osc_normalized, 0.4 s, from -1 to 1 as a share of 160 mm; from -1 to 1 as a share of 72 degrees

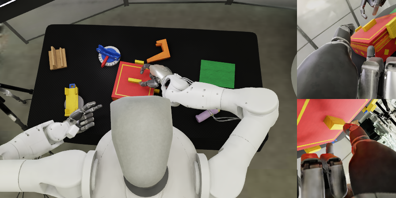R 442 34 137, 2 65 -76, -99 11 6, 40, tips -45 -72 200, -43 -122 201, -22 -79 98, -2 -81 91, 17 -86 81. L 302 231 143, 49 -82 29, 7 -29 -95, 48, tips -47 69 197, -47 128 198, -24 80 97, -4 80 92, 15 86 82. Camera -12 -11 1218, 31 1 -95, 3 -100 0

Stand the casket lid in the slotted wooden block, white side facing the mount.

[-0.001, 0.143, -0.153, 0.000, 0.000, 0.000, 0.18, 0.000, 0.000, 0.000, 0.000, 0.000, 0.000, 0.000, 0.000, 0.000, 0.000, 0.000, 0.000, 0.000, 0.000, 0.000, 0.000, 0.000, 0.000, 0.000, 0.000, 0.000, 0.02, 0.000, 0.000, 0.000, 0.000, 0.000, 0.000, 0.000, 0.000, 0.000, 0.000, 0.000, 0.000, 0.000, 0.000, 0.000]
